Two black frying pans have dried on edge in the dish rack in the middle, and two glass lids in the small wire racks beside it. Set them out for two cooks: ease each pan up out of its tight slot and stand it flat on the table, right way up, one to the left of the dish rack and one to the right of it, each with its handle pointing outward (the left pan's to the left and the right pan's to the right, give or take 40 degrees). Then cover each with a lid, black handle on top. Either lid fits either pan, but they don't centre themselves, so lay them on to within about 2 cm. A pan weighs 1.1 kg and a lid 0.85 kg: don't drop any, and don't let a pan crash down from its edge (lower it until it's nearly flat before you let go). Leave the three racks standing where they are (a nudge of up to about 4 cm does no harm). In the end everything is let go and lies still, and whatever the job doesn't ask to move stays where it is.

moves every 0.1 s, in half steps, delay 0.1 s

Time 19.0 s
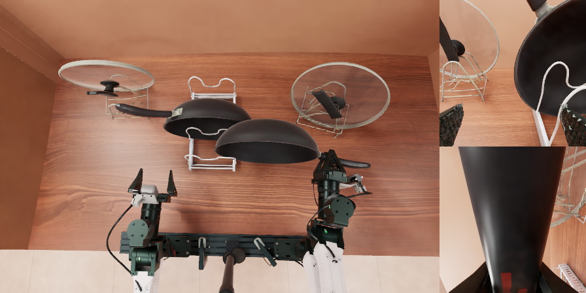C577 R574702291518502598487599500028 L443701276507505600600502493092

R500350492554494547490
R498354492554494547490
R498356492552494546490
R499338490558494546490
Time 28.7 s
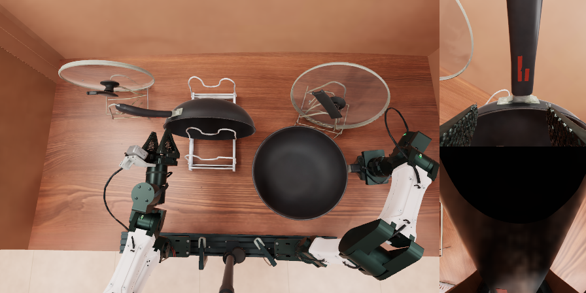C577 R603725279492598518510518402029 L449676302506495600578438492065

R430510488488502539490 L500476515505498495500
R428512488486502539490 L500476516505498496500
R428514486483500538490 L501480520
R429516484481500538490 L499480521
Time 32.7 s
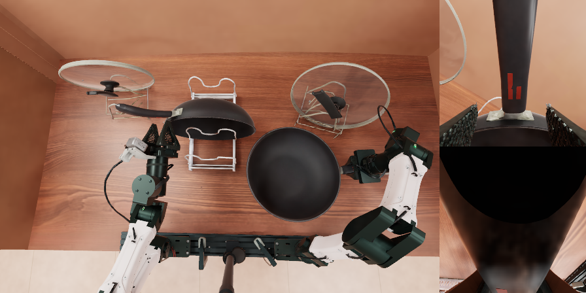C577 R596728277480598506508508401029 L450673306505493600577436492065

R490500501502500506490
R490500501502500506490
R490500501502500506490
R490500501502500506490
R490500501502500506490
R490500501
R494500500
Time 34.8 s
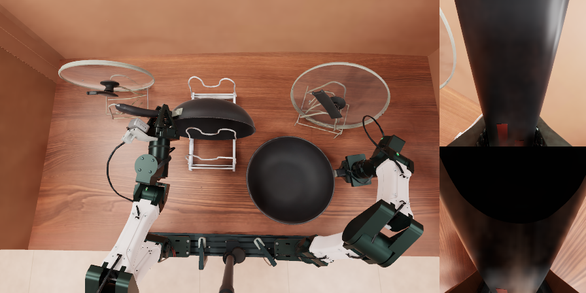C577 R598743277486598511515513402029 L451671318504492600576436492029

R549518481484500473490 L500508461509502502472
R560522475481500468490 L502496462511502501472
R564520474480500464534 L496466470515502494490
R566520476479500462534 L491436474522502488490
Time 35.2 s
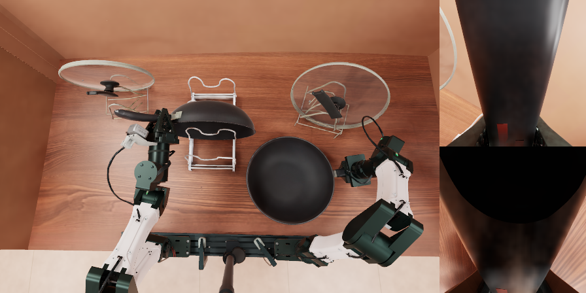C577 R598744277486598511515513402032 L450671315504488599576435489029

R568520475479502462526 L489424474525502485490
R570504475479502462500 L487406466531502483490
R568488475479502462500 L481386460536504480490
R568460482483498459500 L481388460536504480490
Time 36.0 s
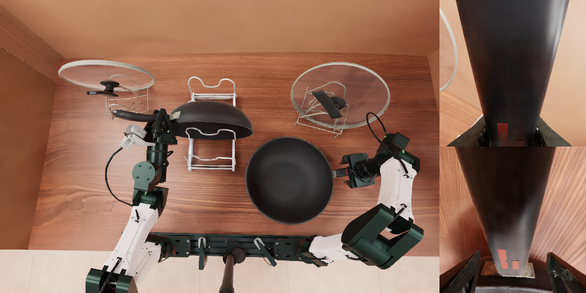C577 R597736276485599508515510402061 L449671315505488599576435488029

R559464513499468428500 L489394461534502480490
R562468514500466423500 L489394461534502480490
R560474508498466424500 L489394461534502480490
R559476505495468422500 L491394461534504480490
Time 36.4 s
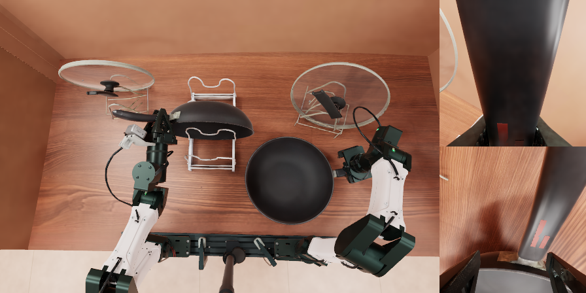C577 R594731282499599516536515408061 L449671315505488599576435488029

R558474509497468422500 L491392461534504480490
R559470511501468421500 L492400463532504481490
R559466511501470421505 L489404459532504479490
R559462511501472421505 L486404456534504478490
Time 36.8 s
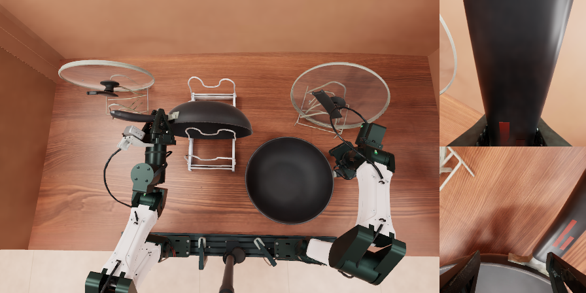C577 R592730286512596524557513419063 L448669314504486599575436488029

R560460515503474420500 L486406456532504479490
R558458515505476420500 L491410461532504479490
R556456516505476420500 L494412464530506479490
R554452516508478421500 L497416466528506480490
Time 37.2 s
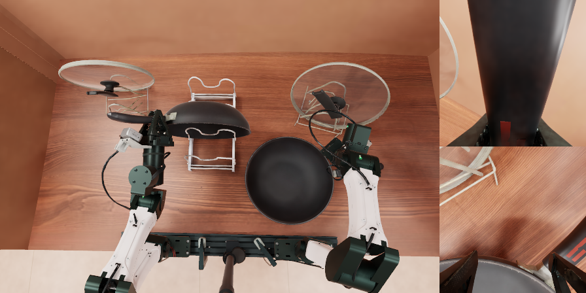C577 R589728291523590536575507434066 L447668313503484599575436487029

R552448517508480421500 L497414466528506480490
R550446515508482421500 L497414466528506480490
R548444518510482421500 L497414466528506480490
R548444516510484423500 L497414468528506480490
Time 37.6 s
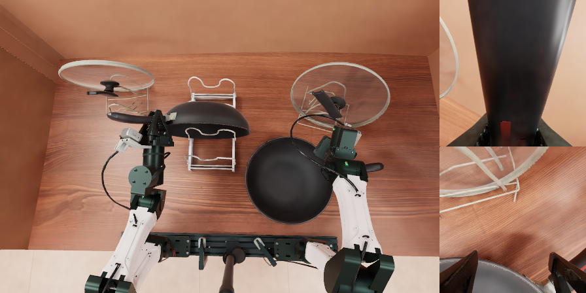C577 R587725296529583548587498451066 L447668313503484599575436487029

R547442514510486423505 L497414468528506480490
R543440513512488424505 L496422470526506481490
R541440514513490426500 L494426471525504479490
R539440512511492427500 L492428469525504479490
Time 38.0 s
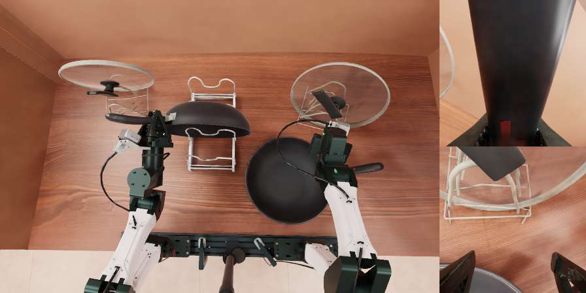C577 R583720303532570564594482472070 L447665311504481598574435484029

R536440511512494428500 L492428469524504481490
R534440509514494428500 L492430471524504481490
R533440508514496430500 L493434473522502482490
R533442506513498432500 L493438475520502482490
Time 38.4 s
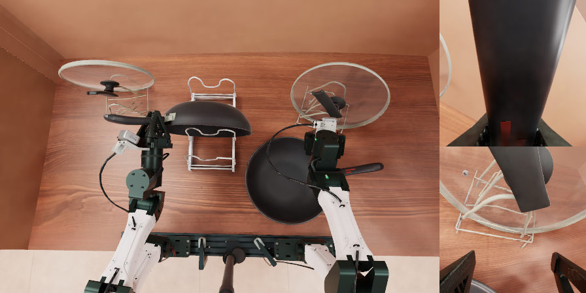C577 R579715309530556577593464490070 L447664311505479598574435482029

R542452495510510445500 L493440475520502482490
R544456492509512450500 L493438475520502482490
R542454495512514453500 L493440475520502482490
R537452498515514455500 L493440475520502482490
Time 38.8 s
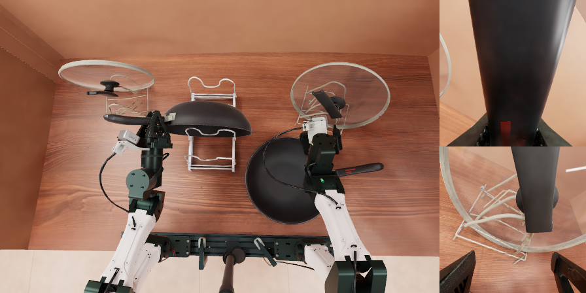C577 R577712313527548583587450501070 L447664311505479598574435482029

R540458493512518461500 L493440475520502482490
R545466492511522466505 L493440475520502482490
R548468495512524470505 L493440475520502482490
R548468500512524470500 L494444479518502483490
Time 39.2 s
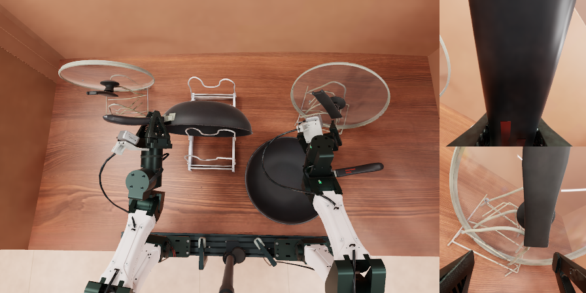C577 R575709315525542587581442505074 L447661309505476597572434480029

R548474500509524473500 L496460485513502486490
R548482500507524473500 L496480495506500492490
R551488497506528478500 L497494503
R554492492505532480500 L497496505
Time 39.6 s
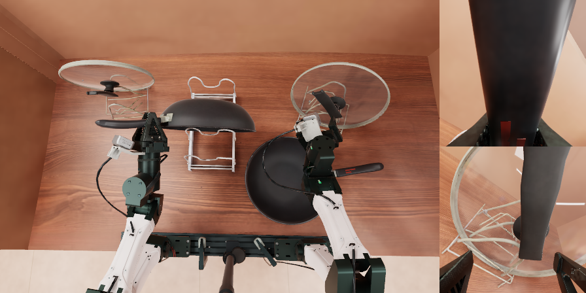C577 R574706317522538590577437508074 L446657307504471595569432476029

R555492489505534482500 L497496505
R557490489506536484500 L497496505
R556490487506536486500 L497496505
R556492487506536486500 L497496505
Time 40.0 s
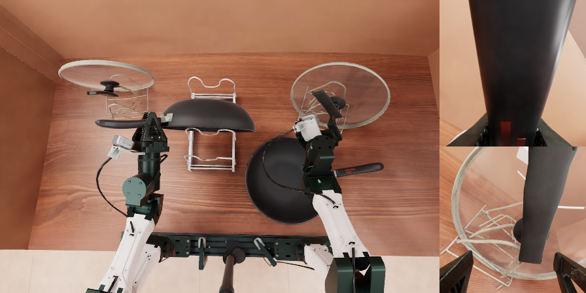C577 R574706317521538590576436509074 L446657307504471595569432476029

R556492487506536486500 L497496505
R558492486506536486500 L497496505
R558492486506536486500 L497498505
R558490486506536486500 L497498505
R558490486506538486500 L497498505
R558490486506538486500 L497498505
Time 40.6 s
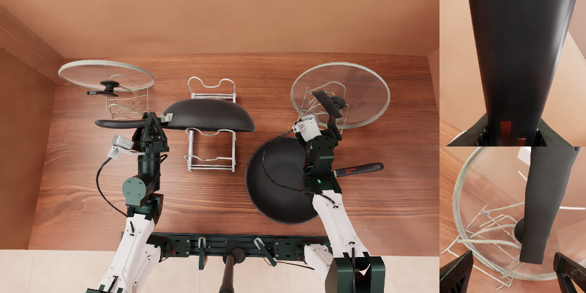C577 R573706317521538590576436510074 L446656307504470595569432475029

R558490486506538486500 L497500505
R500500500500500500500 L500500500500500500490
hold
R511492501503506497500
R535478501510522491500
R548478500509530489500
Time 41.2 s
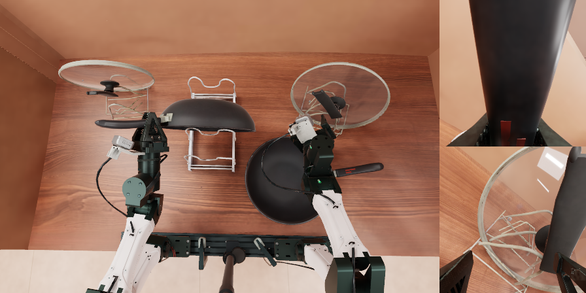C577 R567709318506543590578441523074 L446656307504470595569432475029

R553476498511532487500
R555476497511534487500
R558476499510534485500
R560476498510536485500
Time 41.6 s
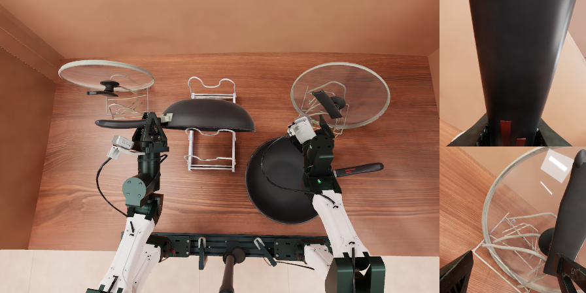C577 R566710318504543590578442524074 L446656307504470595569432475029

R560476498510536485500
R562476500510538485500 L485478514489506491490
R566476501512538484500 L472456526476512482490
R574476505514540482500 L453440533476514473490
R581478509513544480500 L452418530487516466490
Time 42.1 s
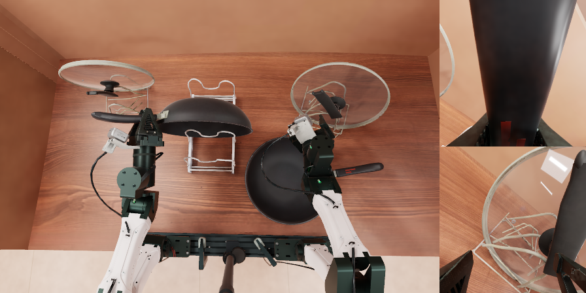C577 R566709318504542591577441524074 L439659312500488599565425491029

R583484507511544480500 L475422521497518468490
R585488506509544479500 L475442521495520466490
R589482507511546478500 L465472524487520466490
R593482508513548478500 L450492528480520466490
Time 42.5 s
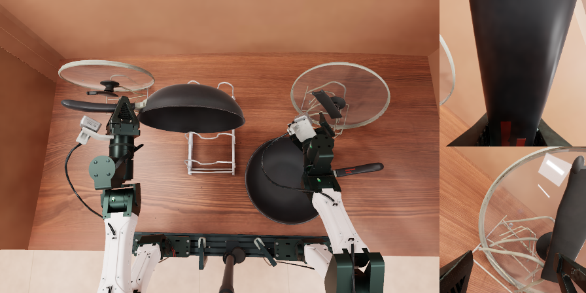C577 R566709320505541591576440523074 L430648315500489599554417491029

R591482506511548480500 L440500525481516468490
R587480501511546480500 L437502519481516468490
R583478500512546482500 L442502514483518467490
R581478499512546482500 L470504512486522473490
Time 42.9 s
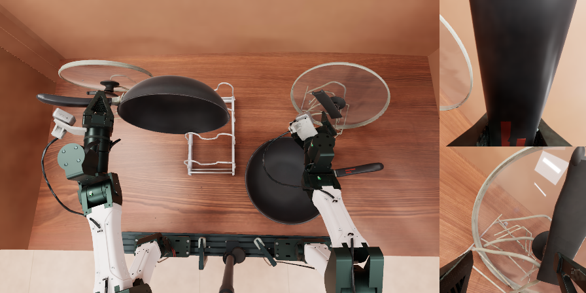C577 R568709321507539592575438521074 L414648318497499600543410500029

R580482497508544483500 L475514507482526472490
R578482497508544485500 L470526504477528469490
R578480495508544485500 L474530503478528471490
R576480496508544485500 L486544494469528469490
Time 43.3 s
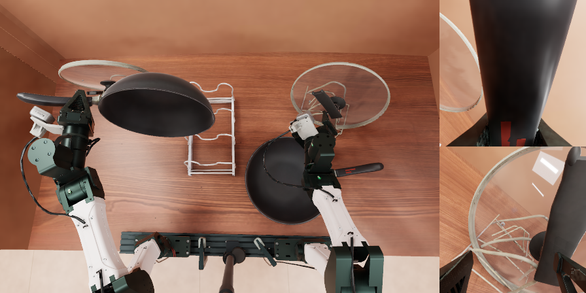C577 R569709321508539592575437520074 L400649318499507600534406507029

R576478496510544485500 L498558484459528465490
R576480496508544485500 L510564475455532465490
R576480496508544485500 L516562475459534463490
R576480496508542485500 L517566472461534463490
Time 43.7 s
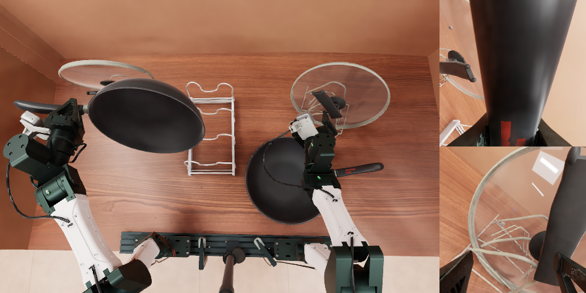C577 R569709321509539592575437520074 L393658314502531595522407529029

R574478497508542485500 L519570472460534459490
R574480497508542485500 L522578467459534457490
R574480497508542485500 L527582468461534457490
R574478497508542485500 L538556481479534460490
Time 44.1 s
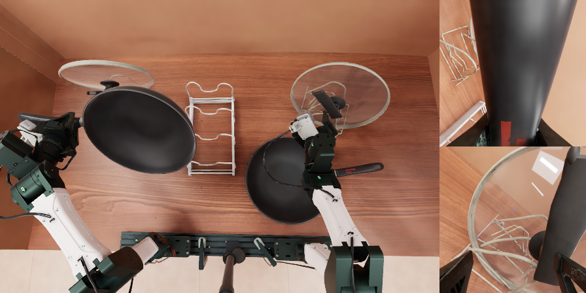C577 R569709321509539592575437520074 L387670308506555583513417554029

R574480497508542485500 L536556482480532464490
R574480497508542485500 L537562475475530461490
R574480497508542485500 L542556478479528460490
R574478497510542485500 L534566480477526461490
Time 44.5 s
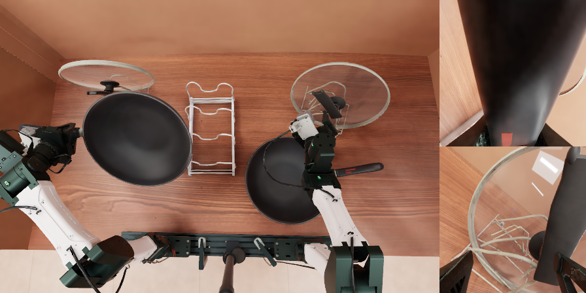C577 R569709321509539592575437520074 L384677304508568573513427567029

R574480497508542485500 L533572477475524461490
R571482493506542486500 L545560482482524457490
R567482494507540488500 L543564482480522458490
R567482494507540488500 L542570478476522459490
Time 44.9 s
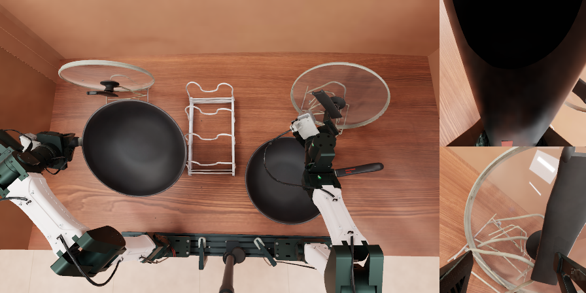C577 R570709322510538592575436518074 L377688299506582557514442581029

R565482495507538488500 L547564483480520458490
R565482495507538488500 L544574480476520459490
R565482495507538488500 L541580474472518458490
R565482495507538488500 L548568479478518456490
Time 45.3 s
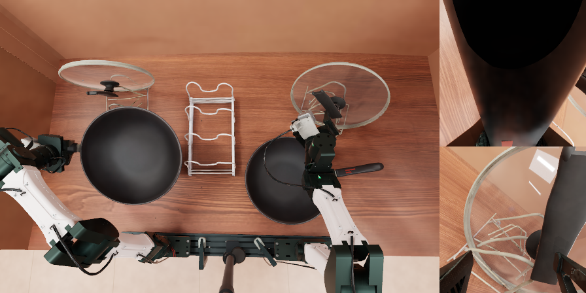C577 R570709322511538592575436518074 L373695295505589545514455588029

R565482495507538488500 L545576475476516459490
R560482492507536488500 L540578472472516460490
R554484492505534488500 L542582470470516458490
R545486492504530491500 L541588466470516458490
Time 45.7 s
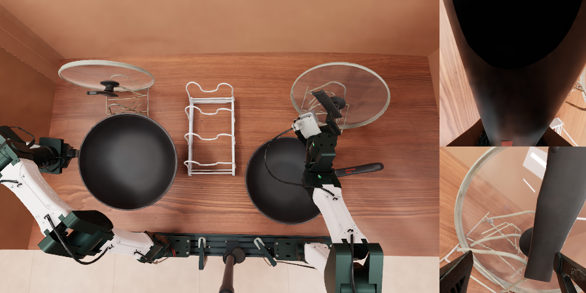C577 R573708322516536592575435513074 L366705291502596528511472595029

R541488491502526491500 L543584468472516460490
R539488491502524491500 L547574468476516459490
R537488492504524491500 L558558476485516459490
R537488492504524491500 L563552479486516456490
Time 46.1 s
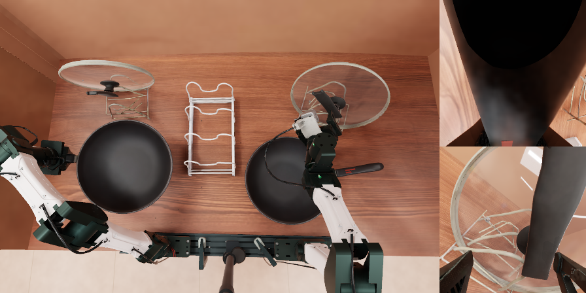C577 R574708322517536592574434512074 L361712288499599517510483598029

R539488491502524493500 L567552480488516456490
R537490492502524491500 L567554480488516456490
R537490492502524491500 L569556479487518454490
R537490492502524491500 L567554480488518456490
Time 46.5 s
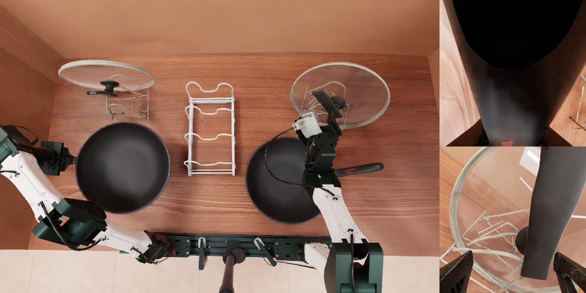C577 R574708322517536592574434512074 L359715287498599512508488599029

R537490492502524493500 L567554480490518455490
R537490492502524493500 L569550479490518455490
R537490492502524491500 L571546481492518455490
R537490492502524491500 L574544482492520455490
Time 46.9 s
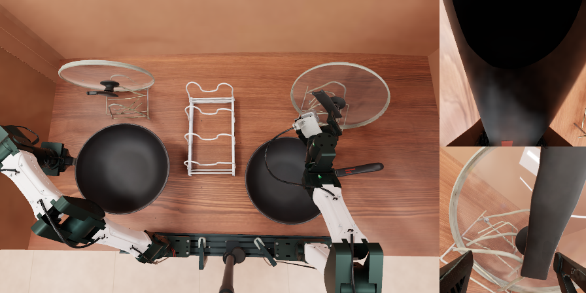C577 R574708322517536592574434512074 L357717286497600509507491599029

R537490492502524491500 L576542483494520454490
R537490492502524491500 L577540485496520454490
R537490492502524493500 L579540485496520454490
R537490492502524493500 L579540485496520454490
R537490492502524491500 L579540485496520454490
R537490492502524491500 L579540485495520452490
R537490492502524491500 L579540485495520452490
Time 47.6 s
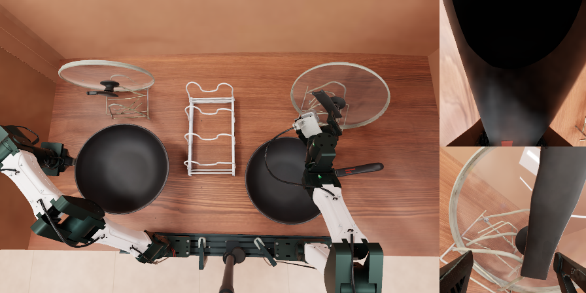C577 R574708322517536592574434511074 L357717286497600508507492599029

R537490492502524493500 L577536487496520455490
R535490492502524493500 L574530490499520459490
R535490492502524491500 L574530490499520459490
R537490492502524491500 L574530490501520458490
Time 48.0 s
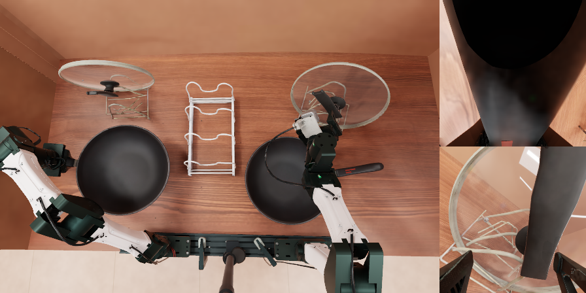C577 R574708322518536592574434511074 L357719285499600506507494600029

R537490492502522491500 L574530490499520459490
R535488492502522493500 L574530490499520459490
R535488492502522493500 L576530490499520457490
R535488492502522493500 L576530490499520457490
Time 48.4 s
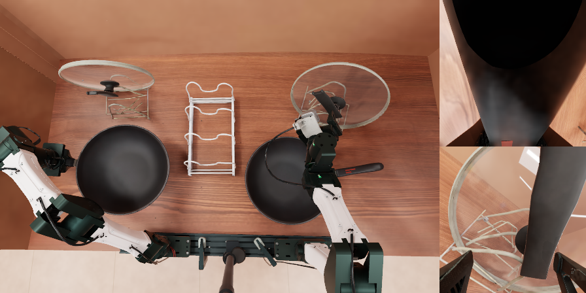C577 R574708322518536592574434511074 L357719286498600507507494600029

R535488492502522493500 L576530490499520459490
R535488492502522491500 L576530490499520459490
R535488492502522491500 L575530488499520457490
R535488492502522493500 L577530487499520457490
R535488492502522493500 L576530490499520457490
R535488492502522493500 L575530488499520457490
R535488492502522491500 L575530488499520457490
R535488492502522491500 L577530487499520457490
R500500500500500500500 L500500500500500500490
hold
R506500498 L512502492498502494490
R519498495501512496500 L543508484494508479490
R526498495500516494500 L564516483494516469490
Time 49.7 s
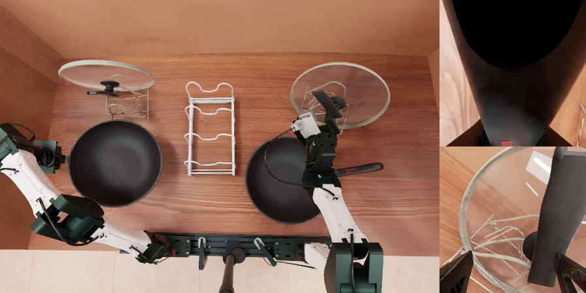C577 R571709323510536593575436517074 L349717287484598508500492600029

R528498495500518494500 L565516487495520468490
R529498494500518494500 L562516491498520469490
R529498494500518494500 L560514492498520469490
R531498494500518494500 L562514491498520469490
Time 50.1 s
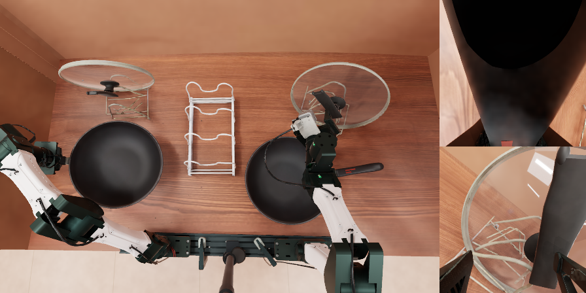C577 R571709323509536593575436517074 L349717286485599507499493600029

R531498494500520494500 L560514492498520469490
R531498494500520494500 L560514492498520469490
R531498494500520492500 L579538493499524459490
R531498494500520492500 L600562494500528446490
R531498494500520492500 L611574495500530440490
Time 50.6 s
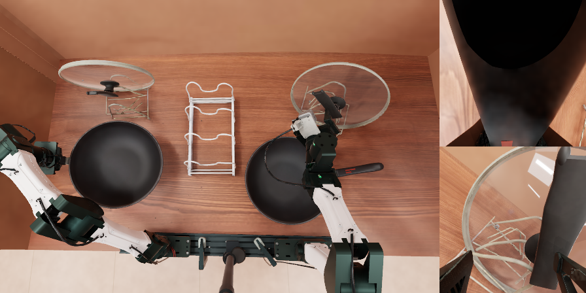C577 R571709323509536593575436517074 L350718287486599507499492600029

R531498494500520492500 L621592494500534432490
R531498494500520494500 L623602494499536428490
R529498494500518494500 L620608492501536427490
R528498495500518494500 L618608491503534429490
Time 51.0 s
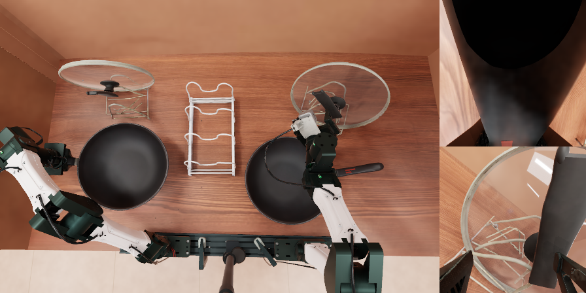C577 R571709323510536593575436517074 L355726287498600508504493600029

R526498495500516494500 L611594488504532432490
R526498495500516494500 L606580486505528436490
R523496494500516494500 L601570483507526440490
R523496494500516494500 L599566481505522443490
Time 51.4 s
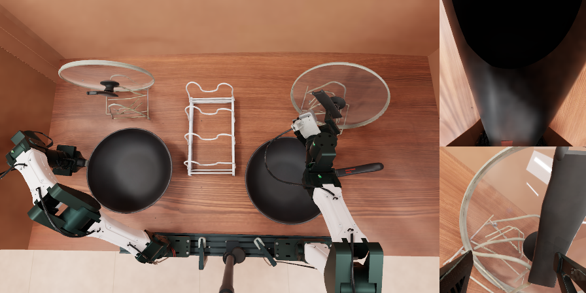C577 R571709322511536593575436516074 L358739288510599508511491599029

R524496496501514496500 L598554480503520443490
R524496496501514496500 L600546479502518446490
R521496494501514496500 L592542473497520451490
R521496494501514496500 L584544467492520456490
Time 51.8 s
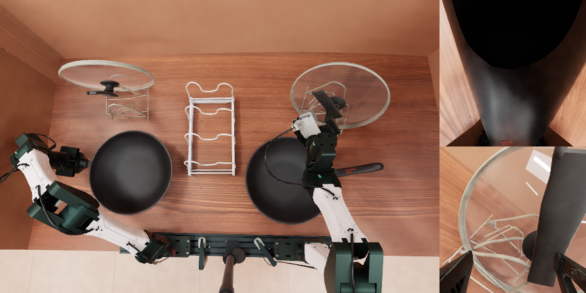C577 R572709322512536592575436516074 L358743288512599508513490599029

R521496494501514496500 L574546461489520461490
R521498494501514496500 L567548457485522467490
R521496494501514496500 L563544456484522471534
R519498495501512496500 L556542454481522476534
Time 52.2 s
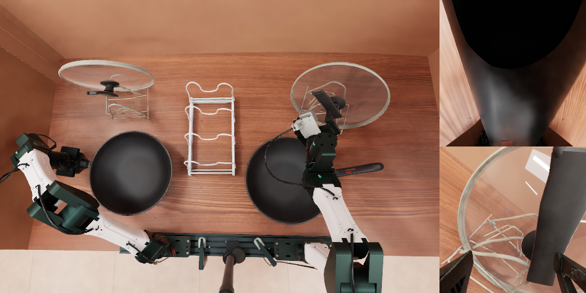C577 R572709322512536592575436515074 L358743288513599508513490599032

R517498495501512496500 L556526456484524478526
R517498495501512496500 L556510456487526481500
R517498495501512496500 L556480462495532489500
R517498495501510496500 L557452466503538495500
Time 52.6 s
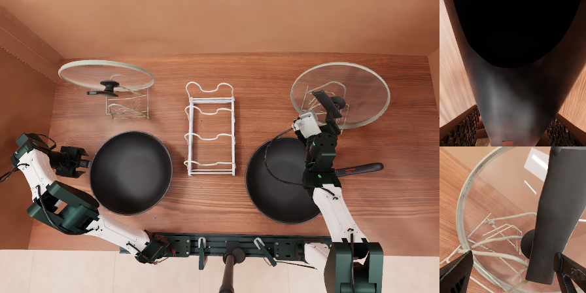C577 R572709322513536592575435515074 L358741288511599509514489598062

R517498495501510496500 L565454472509542502500
R515498496501510496500 L569474481512546505500
R515498496501510496500 L580506482509550504500
R515498496499510496500 L588528488507552502500
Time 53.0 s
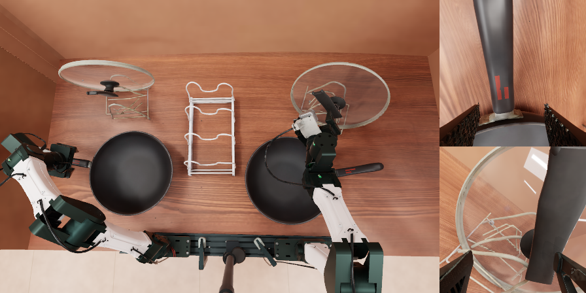C577 R572709322513536592575435515074 L357725291493597525526477594062

R515498496501510496500 L595540497505554503500
R515496496501510496500 L593542500505554505500
R515498496501510496500 L592546502506552507500
R515498496501510496500 L591550500505552509500
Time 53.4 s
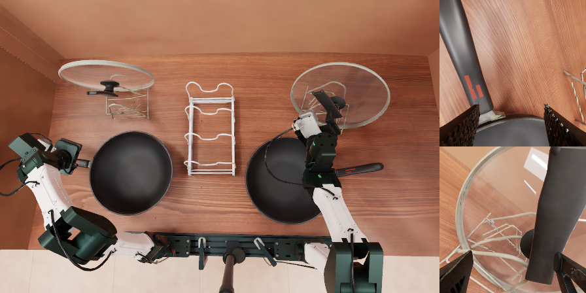C577 R572709322513536592575435515074 L361719298482588543543468584062

R515498496501510496500 L591556500503552510505
R515498496501510496500 L591562500501552510505
R515498496499510496500 L590568503501552512500
R514500496499508498500 L590572503499550513500
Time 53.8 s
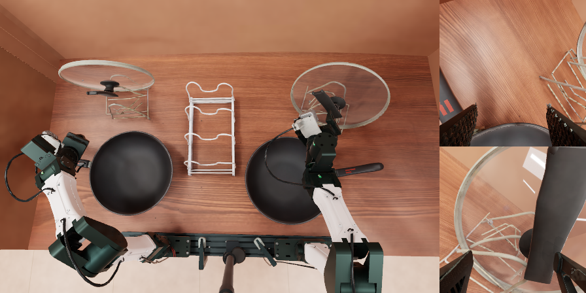C577 R573708322515536592575435513074 L366714305474575561560463571066

R510498497499506498500 L590576503498550515500
R506498498 L588576503498548517500
R506498498 L586578504497548519500
R506500498 L586582504495548520500
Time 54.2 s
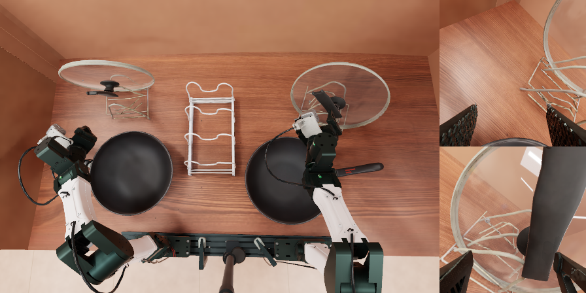C577 R574708322516536592574434512074 L371709312471557577575464555066

R506498498 L586584504496546522500
R504500499 L584586504494546522500
R504498499 L584588504494544524505
R504498499 L583588507495544526505
